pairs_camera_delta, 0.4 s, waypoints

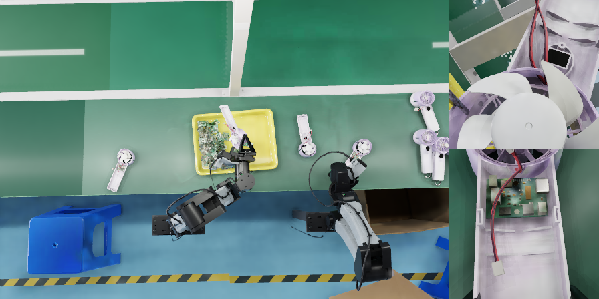R 497 74 1459, 47 -43 77, 76 64 -11, 41. L 62 -36 1370, -3 -98 20, 42 -19 -89, 63. Camera 1475, 0 -14 -99

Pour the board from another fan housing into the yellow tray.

R: position x=-3 y=-3 z=+3 rotation rx=+0.2 ry=-1.1 rz=-0.4 grip=-15 | L: position x=-65 y=+12 z=+4 rotation rx=-6.1 ry=-11.7 rz=+4.8 grip=-13
